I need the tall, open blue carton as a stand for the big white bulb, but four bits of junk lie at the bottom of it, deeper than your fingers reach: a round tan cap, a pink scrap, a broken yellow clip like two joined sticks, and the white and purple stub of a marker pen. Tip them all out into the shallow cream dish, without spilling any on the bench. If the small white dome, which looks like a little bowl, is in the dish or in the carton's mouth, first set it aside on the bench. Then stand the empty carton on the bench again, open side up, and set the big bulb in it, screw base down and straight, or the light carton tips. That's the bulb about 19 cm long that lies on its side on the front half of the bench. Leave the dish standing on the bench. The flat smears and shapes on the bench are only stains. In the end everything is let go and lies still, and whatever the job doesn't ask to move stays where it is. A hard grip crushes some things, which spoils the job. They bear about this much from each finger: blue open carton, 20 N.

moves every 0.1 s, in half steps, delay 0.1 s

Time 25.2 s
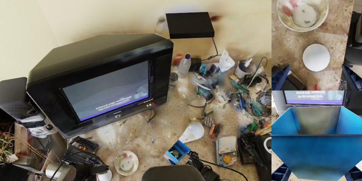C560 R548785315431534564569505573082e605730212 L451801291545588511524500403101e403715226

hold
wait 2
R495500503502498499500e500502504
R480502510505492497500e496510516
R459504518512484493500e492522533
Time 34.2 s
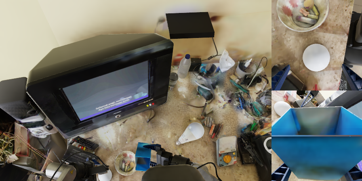C560 R509784316414539534495428569082e609735242 L451801291545588511524500403101e403715226

R520522502475506508500
R518518503479504508500
R516518504476506507500
R516520504473506510500
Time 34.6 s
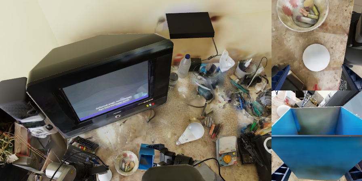C560 R513788315413539530501442581082e609735243 L451801291545588511524500403101e403715226

R516518504478504506500
R516518504478506506500
R515518502475506508500
R516518504479504508500
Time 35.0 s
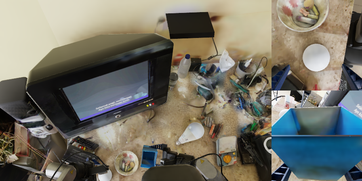C560 R516792315412539525507457590082e608735245 L451801291545588511524500403101e403715226

R515518505477504509500
R516520504473506510500
R516518504478506506500
R514516503478506506500
